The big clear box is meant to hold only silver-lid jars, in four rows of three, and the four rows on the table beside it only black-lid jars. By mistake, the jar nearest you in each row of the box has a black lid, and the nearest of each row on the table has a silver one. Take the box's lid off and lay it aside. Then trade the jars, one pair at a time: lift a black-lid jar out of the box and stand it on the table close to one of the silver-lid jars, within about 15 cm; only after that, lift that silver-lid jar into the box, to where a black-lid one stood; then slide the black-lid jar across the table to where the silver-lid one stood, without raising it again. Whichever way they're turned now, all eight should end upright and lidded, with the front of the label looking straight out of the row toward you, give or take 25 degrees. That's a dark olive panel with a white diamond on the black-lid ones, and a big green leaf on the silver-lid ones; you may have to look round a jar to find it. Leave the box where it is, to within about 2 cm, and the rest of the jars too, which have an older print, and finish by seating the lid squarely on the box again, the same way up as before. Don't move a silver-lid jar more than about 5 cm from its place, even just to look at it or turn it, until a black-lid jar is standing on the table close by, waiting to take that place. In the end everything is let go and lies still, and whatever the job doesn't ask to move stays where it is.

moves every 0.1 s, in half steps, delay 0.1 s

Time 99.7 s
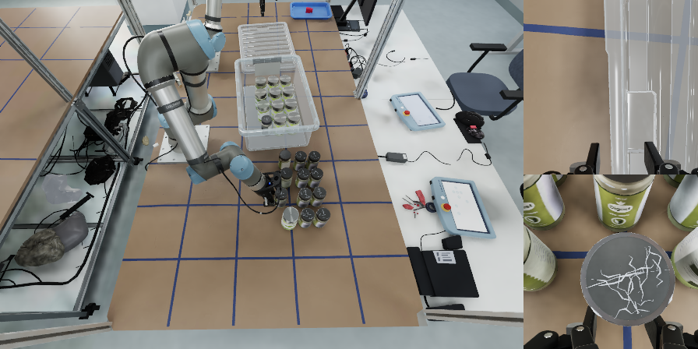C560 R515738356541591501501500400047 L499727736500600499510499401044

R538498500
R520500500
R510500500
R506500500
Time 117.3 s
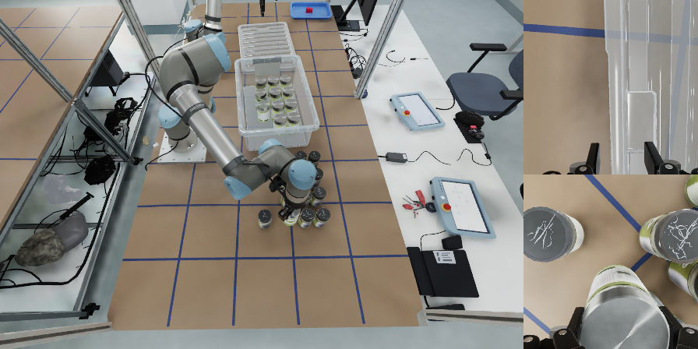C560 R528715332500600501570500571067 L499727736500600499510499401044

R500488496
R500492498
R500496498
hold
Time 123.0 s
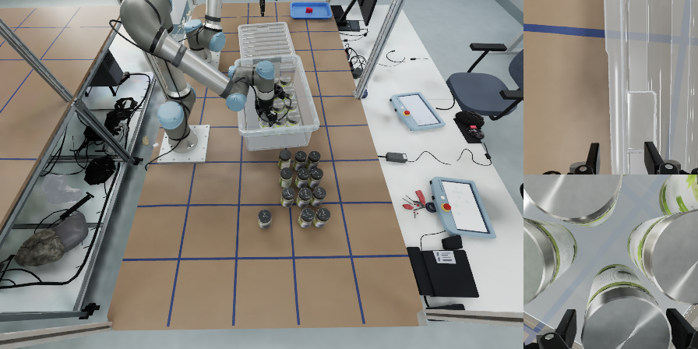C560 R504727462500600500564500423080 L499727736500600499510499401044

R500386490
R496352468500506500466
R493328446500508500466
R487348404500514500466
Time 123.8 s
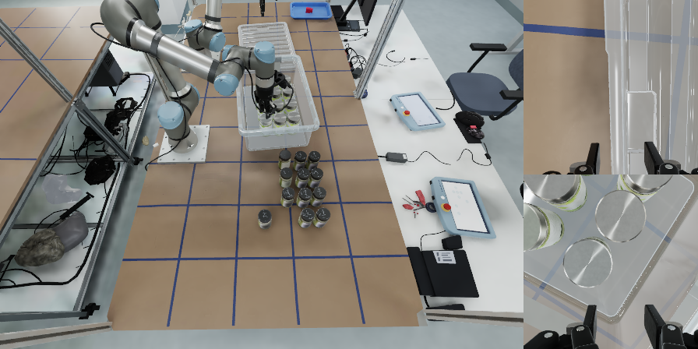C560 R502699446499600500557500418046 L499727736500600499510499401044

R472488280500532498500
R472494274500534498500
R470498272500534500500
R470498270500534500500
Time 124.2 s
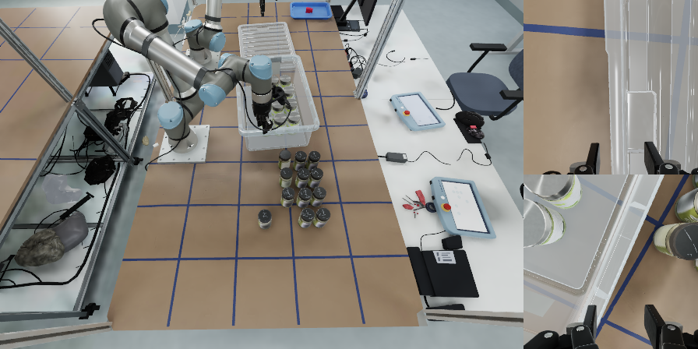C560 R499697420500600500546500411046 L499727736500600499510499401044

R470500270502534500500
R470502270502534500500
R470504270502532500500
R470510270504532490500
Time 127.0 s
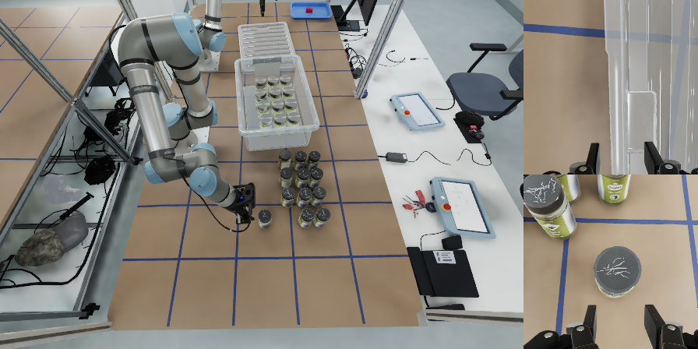C560 R489716331541591501503500400046 L499727736500600499510499401044

R502612502
R512630502
R520634502
R536604504
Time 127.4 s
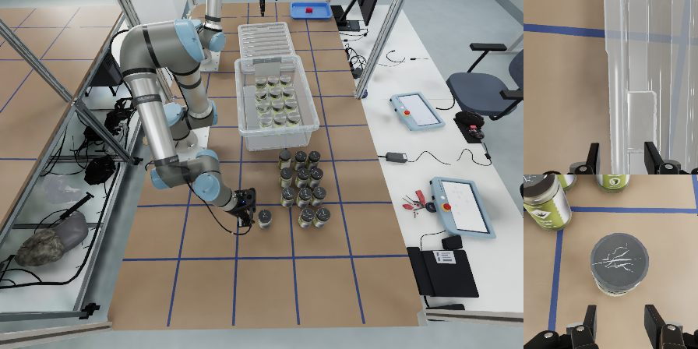C560 R490727331540591501502500400046 L499727736500600499510499401044

R550572504
R572542503
R590522503
R608508501
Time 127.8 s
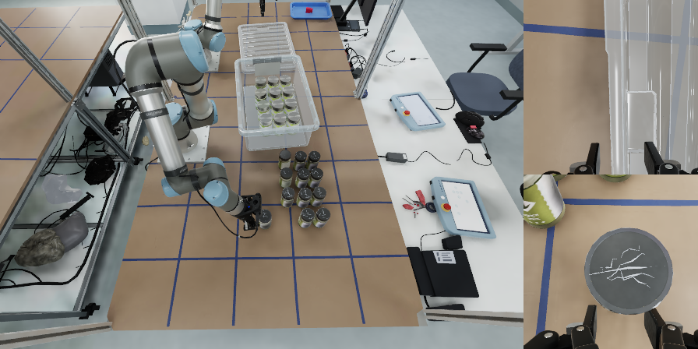C560 R495737331540592501502500400046 L499727736500600499510499401044

R620504501
R626500501
R628500501
R608498501
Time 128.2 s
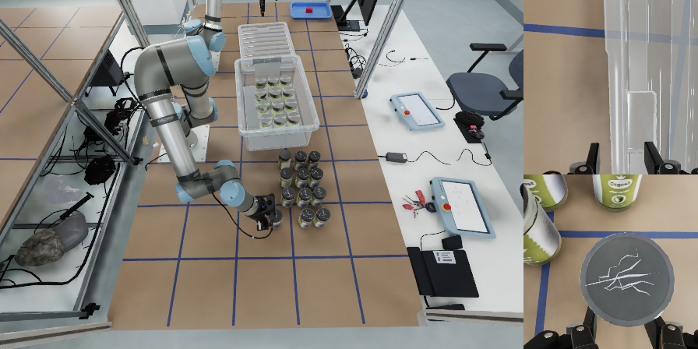C560 R509738331540592501502500400046 L499727736500600499510499401044

R590498501
R560498499
R538500500
R520500500
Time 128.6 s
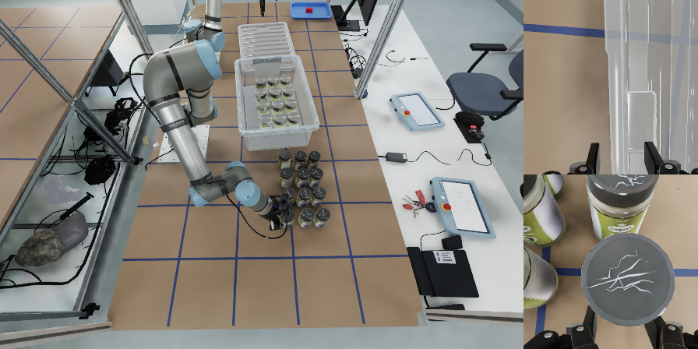C560 R520738332540592501502500400047 L499727736500600499510499401044

R510500500
R506500500
hold
hold
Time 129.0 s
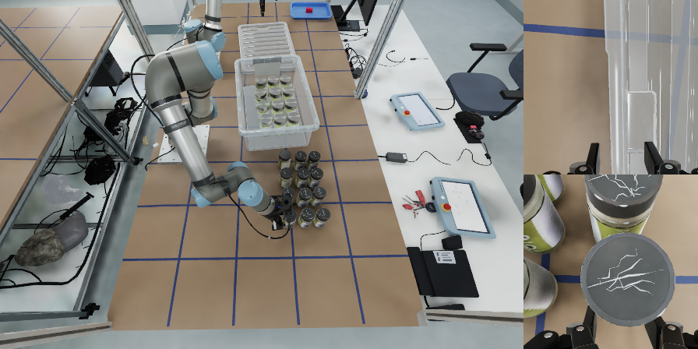C560 R521738332540592501502500400047 L499727736500600499510499401044

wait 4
R486494498
R472490498
R472476500
R478462502
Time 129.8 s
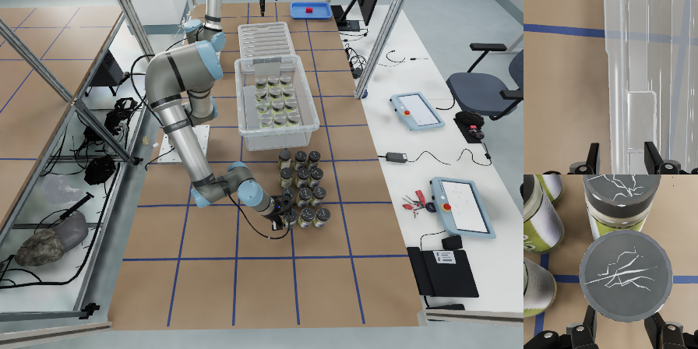C560 R521738331540592501502500400046 L499727736500600499510499401044

R484420502500500512500
R490384502500500524500
R492344520500500534500
R494318540498500542500
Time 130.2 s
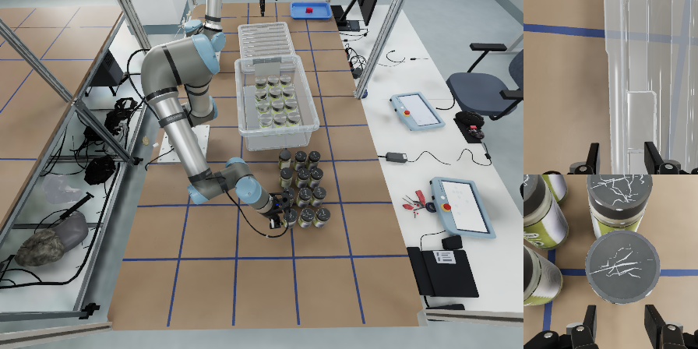C560 R519730331536593501502500400046 L499727736500600499510499401044

R493322588498500546500
R491336630498498548500
R490368670498498548500
R490394696498498548500
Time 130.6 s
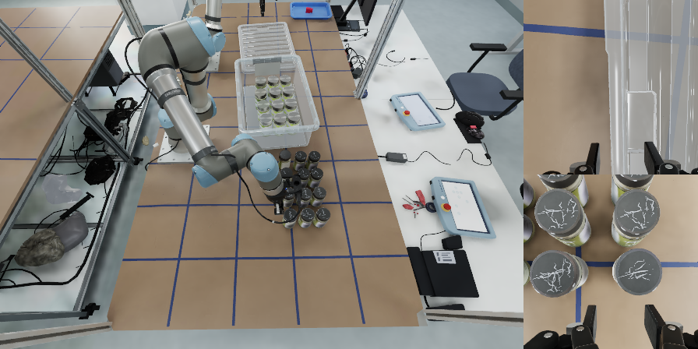C560 R518710340519598501502500400046 L499727736500600499510499401044

R490422712498498538500
R490442722498498526500
R490460728498498514500
R488474732500498508500
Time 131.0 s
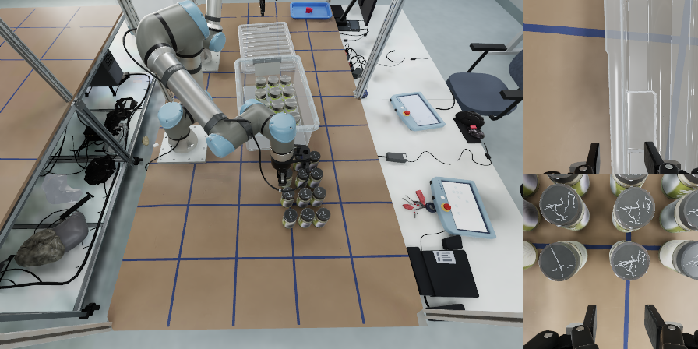C560 R518699365502600500503500400046 L499727736500600499510499401044

R490486734
R490492734
R490496734500498500500
R490498734
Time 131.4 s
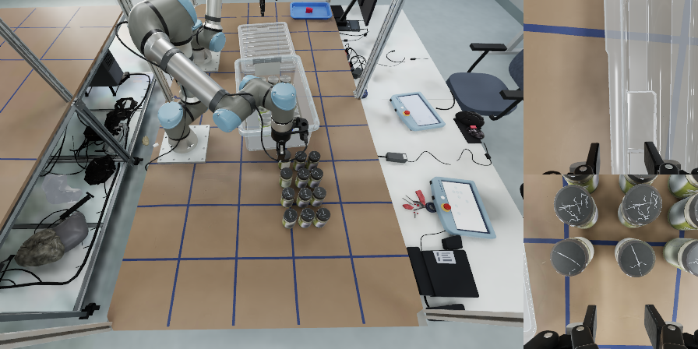C560 R517697393500600500503500400046 L499727736500600499510499401044

R490500734
R490500734500498500500
R490500734
R490500734500496500500
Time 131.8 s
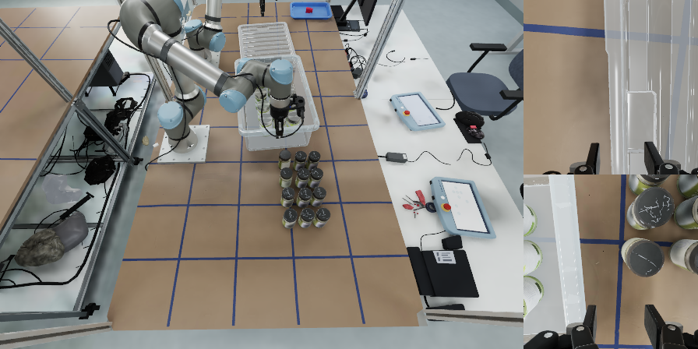C560 R517697421500600500504500400046 L499727736500600499510499401044

R490500734
R490500734
R490500734
R490500734
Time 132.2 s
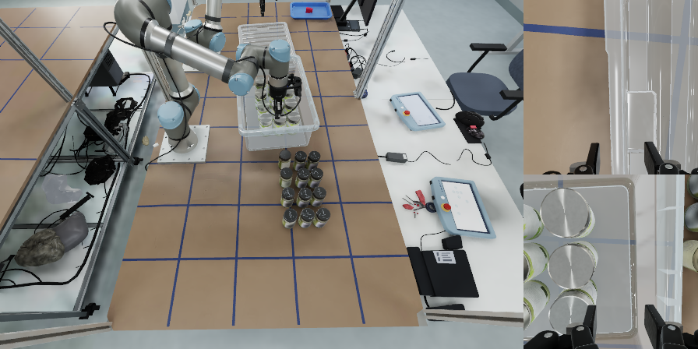C560 R516697449500600500505500400046 L499727736500600499510499401044

R490500734
R492500734500498500500
R492500734
R492500734
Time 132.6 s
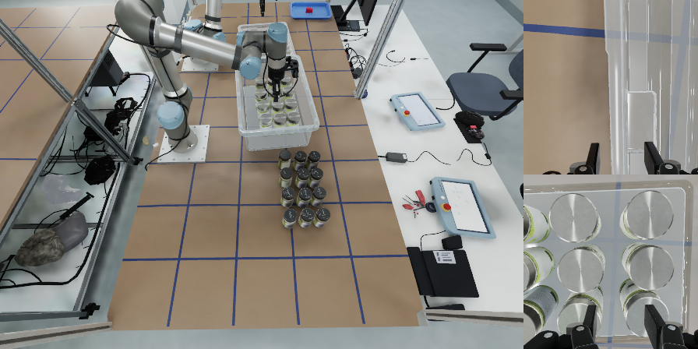C560 R515697477500600500506500400046 L499727736500600499510499401044

R492500734500496500500
R492500734
R490500734
R490502734
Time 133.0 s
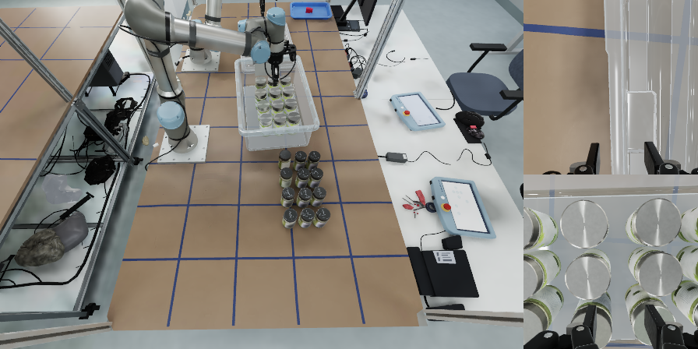C560 R515697506500600500507500400046 L499727736500600499510499401044

R490502734
R490502734500498502500
R492502734
R492502734
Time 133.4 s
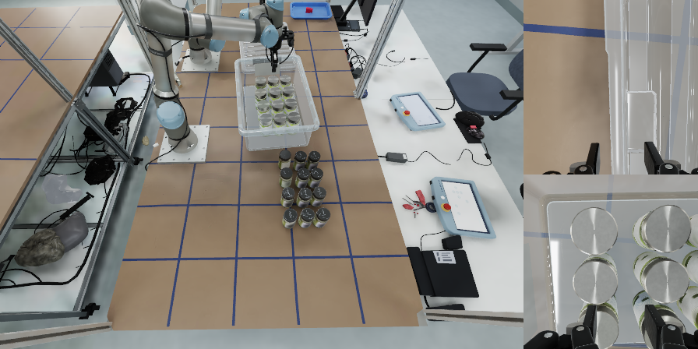C560 R515697534500600500508500400046 L499727736500600499510499401044

R492502734500498500500
R492502734
R490504734498496500500
R490506732
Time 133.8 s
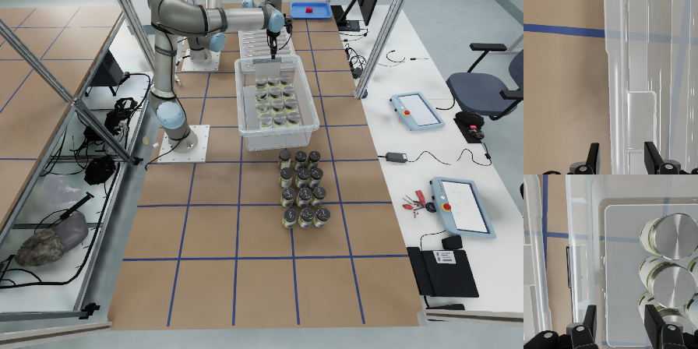C560 R514697562500600500509500400046 L499727736500600499510499401044

R492534712
R492560690
R493608640
R495646596
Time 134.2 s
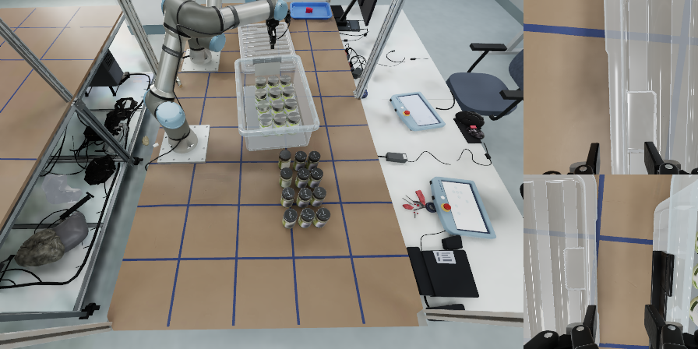C560 R514700588500600500510500400046 L499727736500600499510499401044

R497656556
R496654530
R496628512
R496600504
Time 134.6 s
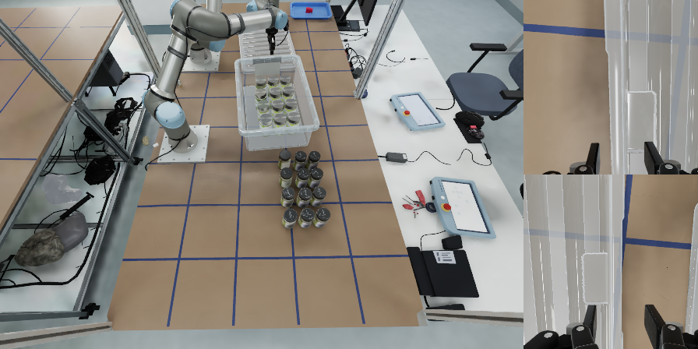C560 R514717598500600500510500400046 L499727736500600499510499401044

R496566500
R498540500
R498524498
R498514498
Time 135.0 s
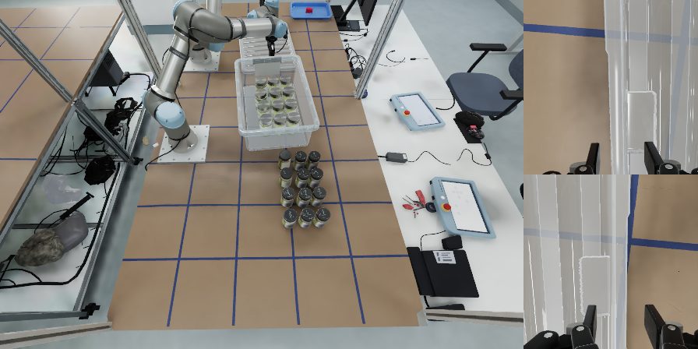C560 R513726598500600500510500400046 L499727736500600499510499401044

R498508498
R498506498
R498504498
hold
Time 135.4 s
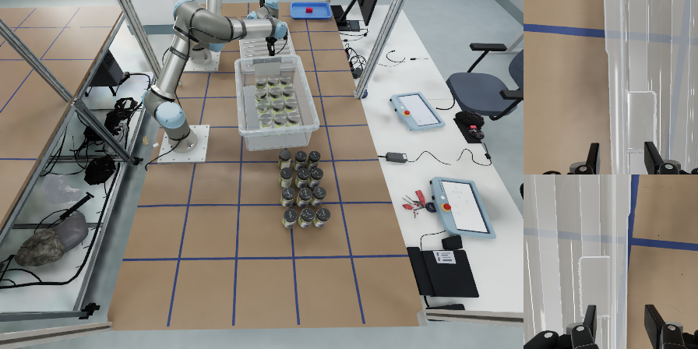C560 R513727598500600500510500400046 L499727736500600499510499401044

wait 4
R500512500 L500514498
R500526498 L500528496
R500560498 L500562496
R500588498 L500592496
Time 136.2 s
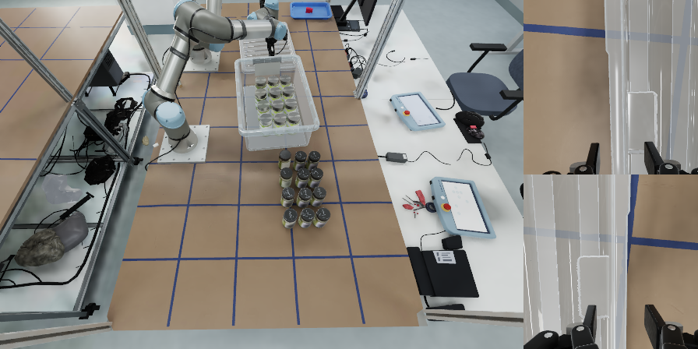C560 R513729598500600499510499400046 L499728736500600499510499401044

R500596498 L500598496
R500594498 L500596496
R502576498 L500578496
R502560498 L500564496
